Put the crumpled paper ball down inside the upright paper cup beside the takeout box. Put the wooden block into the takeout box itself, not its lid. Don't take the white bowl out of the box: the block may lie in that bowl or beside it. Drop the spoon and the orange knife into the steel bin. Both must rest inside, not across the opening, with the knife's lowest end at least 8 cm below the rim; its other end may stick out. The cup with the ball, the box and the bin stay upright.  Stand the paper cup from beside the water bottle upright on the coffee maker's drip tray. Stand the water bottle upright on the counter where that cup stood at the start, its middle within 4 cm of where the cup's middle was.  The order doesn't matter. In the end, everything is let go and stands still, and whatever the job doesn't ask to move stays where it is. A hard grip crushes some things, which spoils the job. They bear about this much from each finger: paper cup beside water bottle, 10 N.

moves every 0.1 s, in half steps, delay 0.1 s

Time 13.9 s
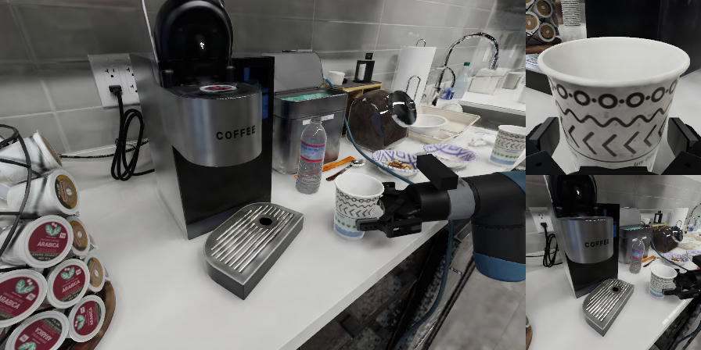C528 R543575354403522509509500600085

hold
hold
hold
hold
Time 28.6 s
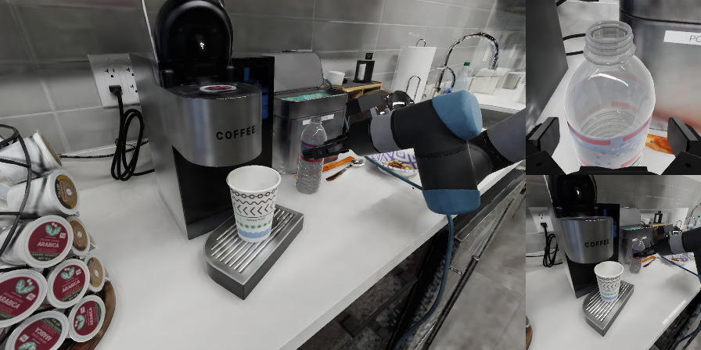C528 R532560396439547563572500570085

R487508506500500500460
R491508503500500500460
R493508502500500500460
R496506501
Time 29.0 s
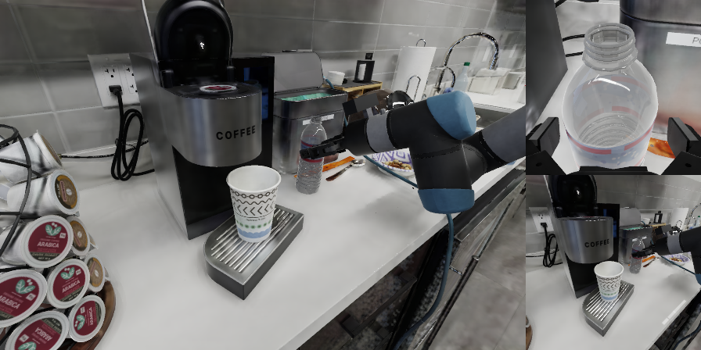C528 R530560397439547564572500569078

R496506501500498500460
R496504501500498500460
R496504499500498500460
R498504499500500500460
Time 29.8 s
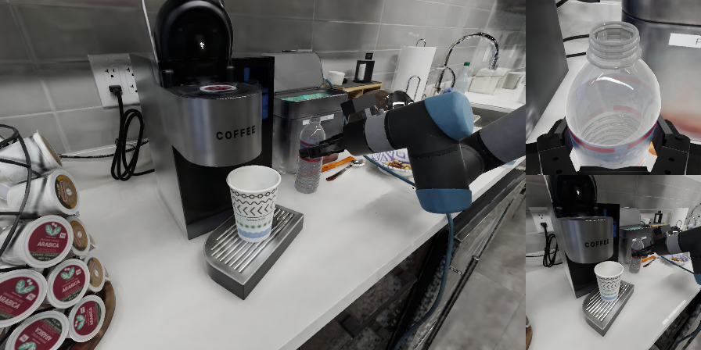C528 R530560397439547563572500570058

R502460492
R502462492
R504468495
R503476497
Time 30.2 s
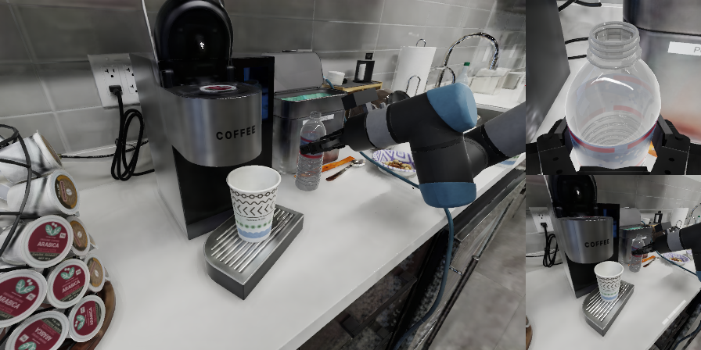C528 R530557396439548563572500570058

R503482497
R503486497
R503488497
R503490499
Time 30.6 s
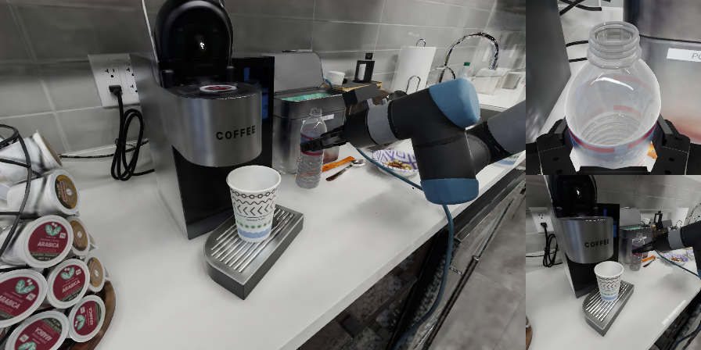C528 R530556396439548563572500570058

R503494499
hold
hold
hold
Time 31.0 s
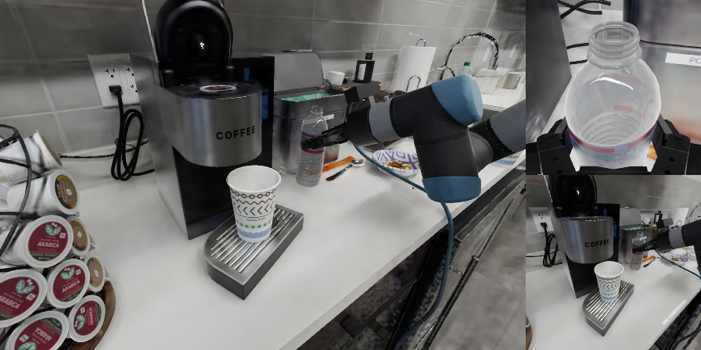C528 R530554396439547563572500570058

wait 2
R505502483500498500490
R518502438500492500490
R538502376500484500490
R557502315502476501490
R575502272502470501490
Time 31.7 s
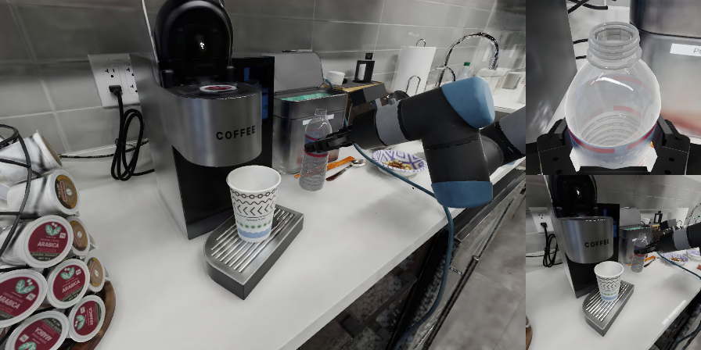C528 R532555389437548561570500572058

R581502266502470501490
R572502300502474501490
R551500359500482500490
R532500414499490502490
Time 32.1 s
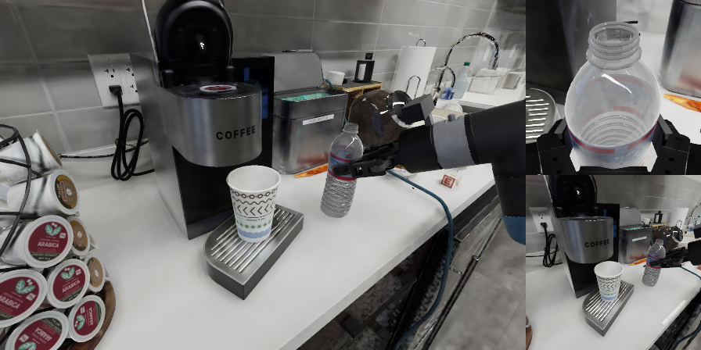C528 R541556363431547554561500579058

R517498453499494502490
R507498477
R502498488
R500498494
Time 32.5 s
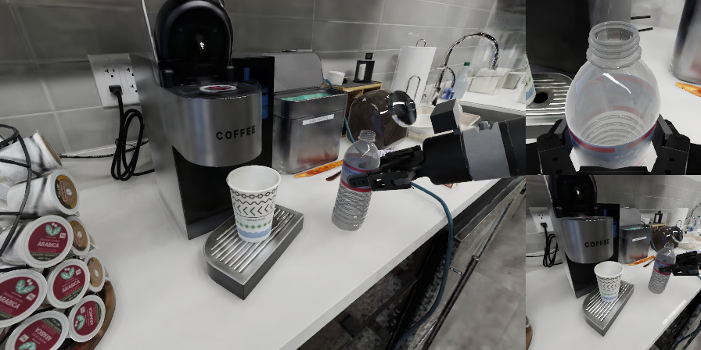C528 R544556356429547552559500581058

hold
hold
hold
hold
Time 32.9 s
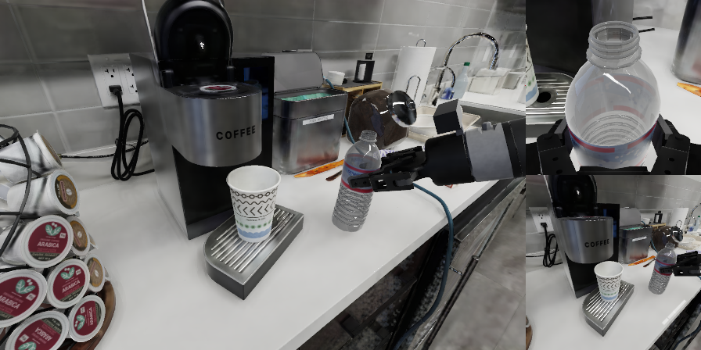C528 R544555355428547551558501581058

hold
R499512502
R499524502
R499530502
R499532502
R500532500
R500526500
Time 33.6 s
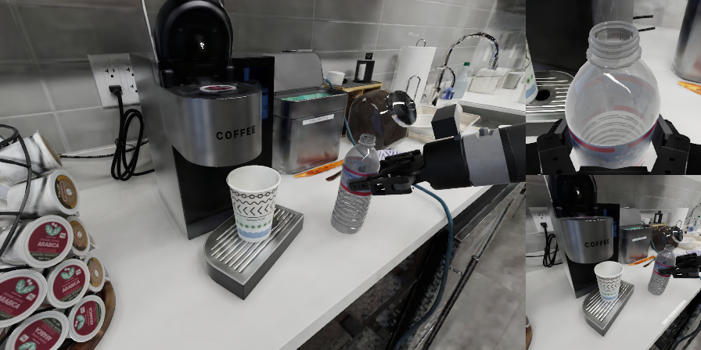C528 R544558355428546551558500581058

R500524500
R500518500
R502516501
R502512501501500498527
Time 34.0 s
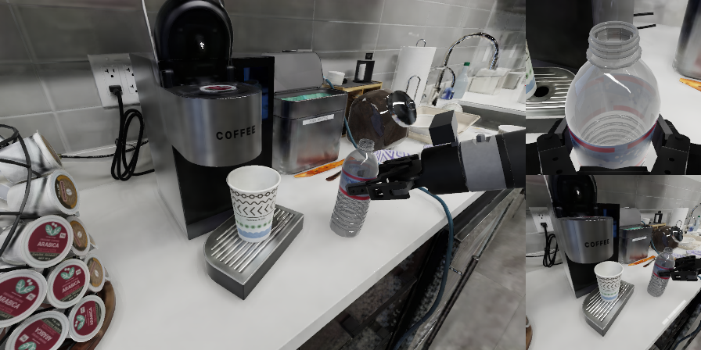C528 R544559355428546551558500581058

R502510501501500498527
R502510501501500498527
R502508501499500497527
R502508501499500497524
